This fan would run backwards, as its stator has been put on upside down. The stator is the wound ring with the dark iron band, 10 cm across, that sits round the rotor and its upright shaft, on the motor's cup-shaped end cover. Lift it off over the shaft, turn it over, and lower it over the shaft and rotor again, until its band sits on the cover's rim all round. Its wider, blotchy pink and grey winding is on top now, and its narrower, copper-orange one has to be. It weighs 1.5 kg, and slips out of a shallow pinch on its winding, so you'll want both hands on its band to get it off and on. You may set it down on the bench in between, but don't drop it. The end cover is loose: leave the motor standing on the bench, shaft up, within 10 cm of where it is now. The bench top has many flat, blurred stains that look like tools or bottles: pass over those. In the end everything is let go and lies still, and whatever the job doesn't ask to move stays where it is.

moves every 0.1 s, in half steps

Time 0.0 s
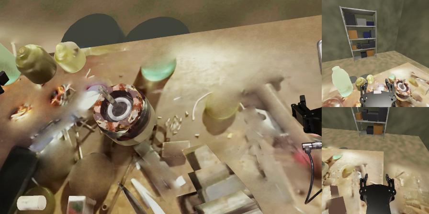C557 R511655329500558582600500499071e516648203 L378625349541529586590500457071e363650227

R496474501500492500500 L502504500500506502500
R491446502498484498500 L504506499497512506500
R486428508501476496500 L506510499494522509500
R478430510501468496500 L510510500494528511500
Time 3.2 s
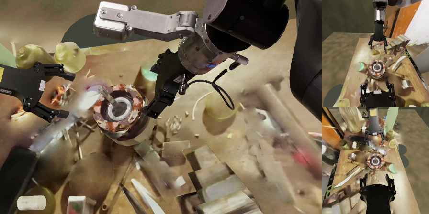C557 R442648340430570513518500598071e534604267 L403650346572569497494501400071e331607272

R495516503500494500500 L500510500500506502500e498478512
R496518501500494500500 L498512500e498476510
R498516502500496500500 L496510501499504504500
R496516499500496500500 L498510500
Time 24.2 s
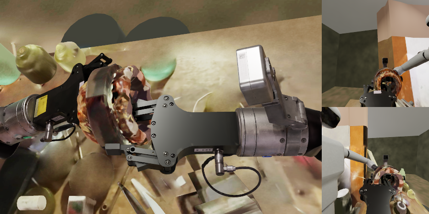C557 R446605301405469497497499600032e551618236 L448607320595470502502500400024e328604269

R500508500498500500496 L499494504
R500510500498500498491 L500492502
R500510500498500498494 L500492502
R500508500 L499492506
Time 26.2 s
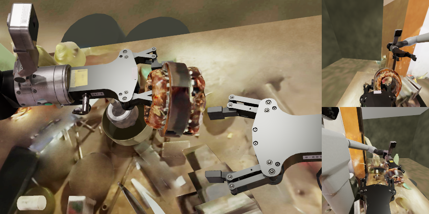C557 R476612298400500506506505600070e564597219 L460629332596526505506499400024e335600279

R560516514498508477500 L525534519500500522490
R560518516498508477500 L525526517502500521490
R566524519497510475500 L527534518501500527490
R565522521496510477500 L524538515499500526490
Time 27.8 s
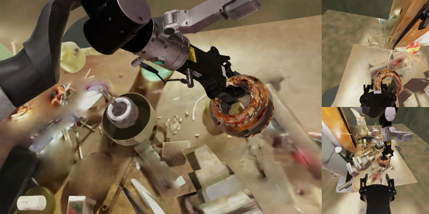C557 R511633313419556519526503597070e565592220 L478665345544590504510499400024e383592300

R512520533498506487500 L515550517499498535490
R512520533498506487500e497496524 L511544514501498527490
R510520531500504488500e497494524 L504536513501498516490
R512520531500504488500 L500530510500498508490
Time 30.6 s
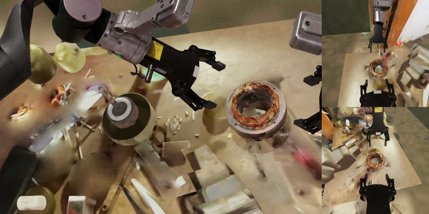C557 R501663333432570522532500595070e558598241 L469662345565574482474500404070e373594299

R489512504 L484526499498506498500
R489512502 L486526497498506498500
R491512502 L486526497498504498500
R489512502 L486524497496504497500
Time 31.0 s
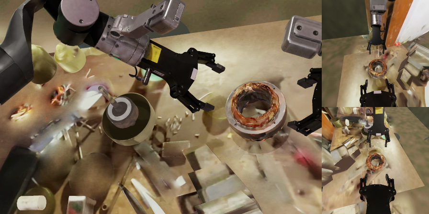C557 R499665333432570522532500595070e557599242 L468663344567571479469501405070e374596299

R493510503 L486522497
R498506502 L488520498
R502504502 L491516496
R502504502 L491516496
R502504502 L490516498
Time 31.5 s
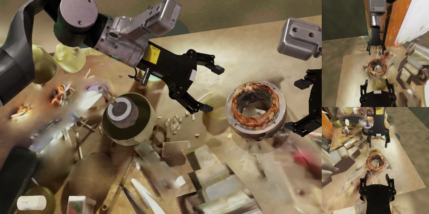C557 R498666333432570522531500595070e557600242 L467664344568570478469501405070e374597299

R504504503 L490516498
L490514498
L494510499
L496506499
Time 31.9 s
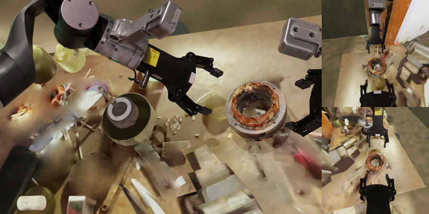C557 R498666333433570522532500595070e557600242 L466666344567571478469500405070e374598299

hold
hold
hold
R492526500 L509526494
R484546501 L516546489
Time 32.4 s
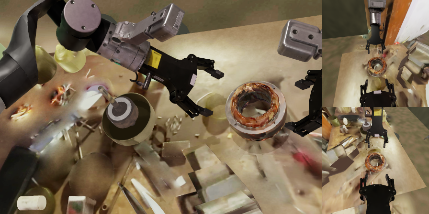C557 R498669334433571523532500595070e556601243 L467669344567571478469500405070e375599298

R480550498 L517550485
R482538500 L517538487
R481528502 L516530491
R485518501 L514520492
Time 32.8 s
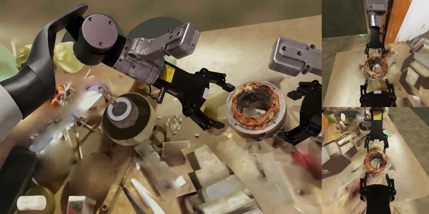C557 R494676334433571523532500595070e554604245 L470676341567571478469500405070e378603298

R487508502 L513508494
R487502504 L515500497
R485498505 L517498495500502498500
R485498503 L517498495
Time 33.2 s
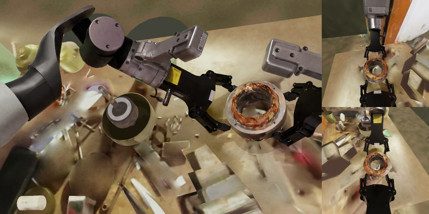C557 R492677335433571523532501595070e553605246 L472677341567571478469500405070e380603298

R485494501502498502500 L513496494
R484490501 L514492491501504496500
R484490499 L514492491
R482488499504496503500 L514490489
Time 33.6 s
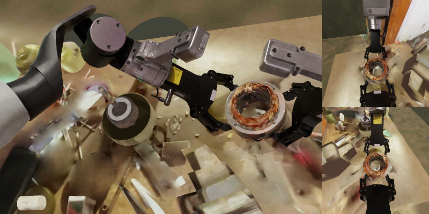C557 R491677335433571523533500595071e553605246 L473677341567571478468501405071e381603297

R482488500503496505500 L517490487
R482488500503496505494 L517490487499504496494
R482488500501496504494 L517490487499504496494
R482488500501496504494 L517490487499504496494
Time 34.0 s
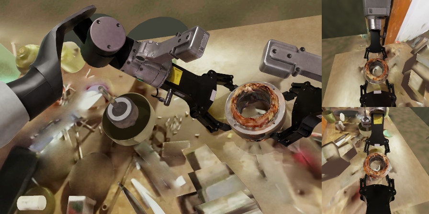C557 R491677335433571523532500595071e553605246 L473677341567571478468501405071e380603298

R482488500501496504504 L517490487499504496504
R482488500 L517490487
R482488500 L517490487
R482488500 L517490487
R482488500 L517490487
R482488500 L517490487
R482488500 L517490487
R482488500 L517490487
R482488500 L517490487
R482488500 L517490487
R482488500 L517490487
R482488500 L517490487
R482488500 L517490487
R482488500 L517490487
R482488500 L517490487
R482488500 L517490487
R482488500 L517490487
R481484504503496505500 L519486487497504495500
R478478508505496505500 L522480490497504493500
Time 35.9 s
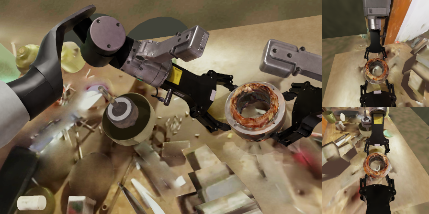C557 R491677335433571522532501595071e553605246 L473677341567571478468500405070e380603298

R478468510505496505500 L524472490499502494500
R475460511505496507500 L526464491500502492500
R475436511505496507500 L524440490500504492500
R476418510507496507500 L524420490500504492500
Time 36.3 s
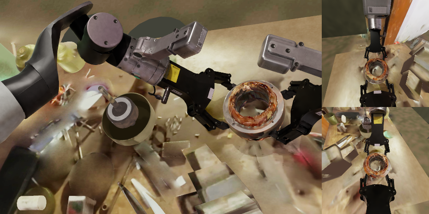C557 R491673334433571522532501595070e553604246 L472673340566571478469499405070e378601298

R467394512507496505500 L516394493502504490500
R457382510507494505500 L506382491502504490500
R443374511507492505500 L489376492502502492500
R435374510507490505500 L479376492500500492500
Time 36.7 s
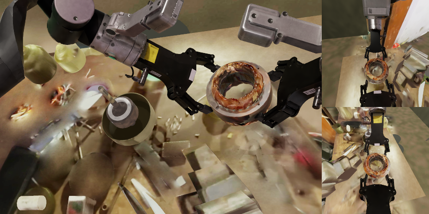C557 R486656335433571521531502595069e555598247 L467656341567571479470499405069e369593299

R420380511507488505500 L463382493500498492500
R410386513507488505504 L452390495502498492504
R396400512507486507500e470492547 L438402496503498493500
R390408511507486507500e463494552 L432410495503496493500
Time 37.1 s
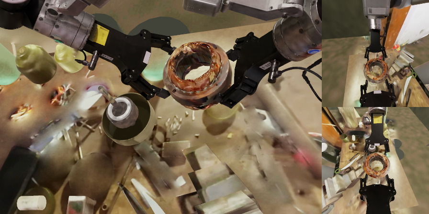C557 R472641337432571517526501597069e551595253 L453640342568571482475500403069e354586295

R395428508505486505500 L436430494501496494500
R405442506505488505500 L446444494502498492500
R413452506505488505500 L454454495502498492500
R411458505505488505500 L452460495501498494500
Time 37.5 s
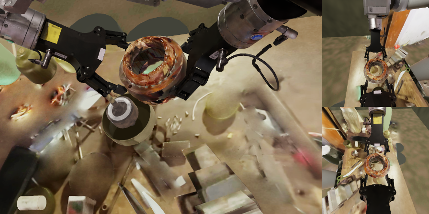C557 R457634339431571514521501598069e544595262 L437634343569571486480500402069e343583289

R407462504505488505500 L450464494501498494500
R414466504505488505500 L456468496503498494500
R412472501505488505500 L456472496503500493500
R408476502503488505500 L452476497503500493500
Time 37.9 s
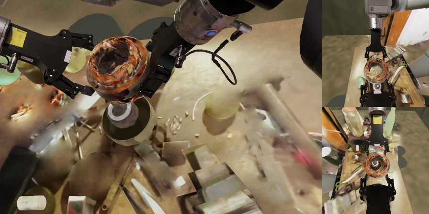C557 R444632341430571512517500599068e537594269 L424633343570571489485500401069e335582284

R423478499503488505500 L467478493503500494500
R431488497503488505500 L475488493503500494500
R429496498503490507500 L473498495503500494500
R435514498503490507500 L481518494501502494500
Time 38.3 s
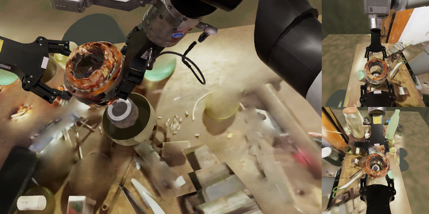C557 R434635342430571509513500599068e529595273 L414635344570571492489500401068e330583279

R450530494503492507500 L495532495501504494500
R465538493503494507500 L511542494501504494500
R473534493503494507500 L518538493501504494500
R477522491501494506500 L522526492501504494500
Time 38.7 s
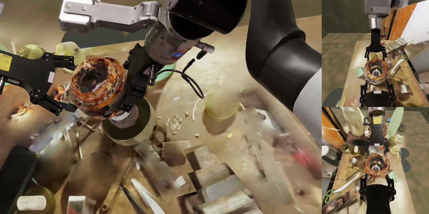C557 R431646342429570508512500599068e526600273 L411645344570571493490500401068e330586278

R477512493503494505500 L524516494501506494500
R477508493503496505500 L523512496501506494500
R477504493503496507500e490518498 L525508497501504494500
R478500496503494507500 L525504495503504494500e507494507
